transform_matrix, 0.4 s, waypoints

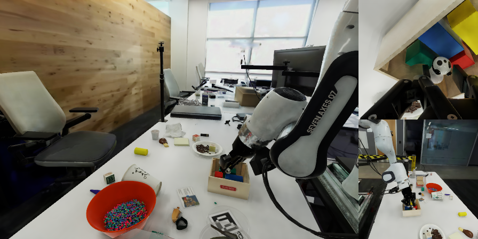R 430 7 54, 34 -32 -88, 69 72 1, 38. Camera 441 585 430, 28 -90 -33, -95 -30 1
matrix: -0.637 0.690 0.344 0.430 0.613 0.724 -0.315 0.007 -0.467 0.011 -0.884 0.054; gripper: 0.038

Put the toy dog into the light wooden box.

matrix: -0.660 0.669 0.341 0.428 0.597 0.743 -0.302 0.011 -0.456 0.005 -0.890 0.086
